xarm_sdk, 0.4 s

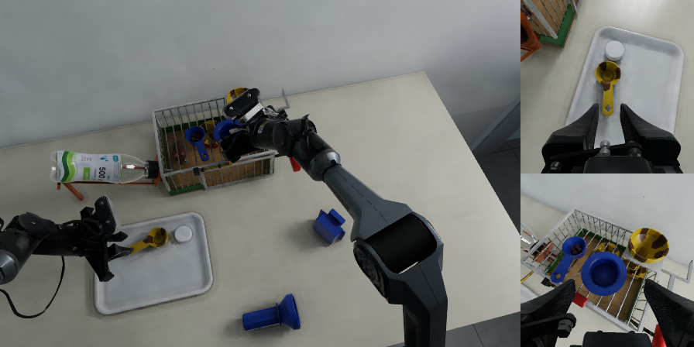R 544 -98 167, 61 35 -71, 50 -87 0, 97. L 373 203 71, 11 -48 -87, -97 -25 2, 32. Camera 68 -40 864, 46 -10 -88, -21 -98 0
right.set_servo_cartesian([543.8, -98.1, 166.9, 179.6, -44.5, 30.1])
right.set_gripper_position(826)
left.set_servo_cartesian([372.5, 202.8, 70.8, 178.8, -29.8, -75.0])
left.set_gripper_position(272)

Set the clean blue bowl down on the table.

right.set_servo_cartesian([542.6, -92.9, 170.3, 179.8, -44.6, 30.6])
right.set_gripper_position(828)
left.set_servo_cartesian([372.6, 202.7, 70.6, 178.8, -29.8, -74.9])
left.set_gripper_position(273)
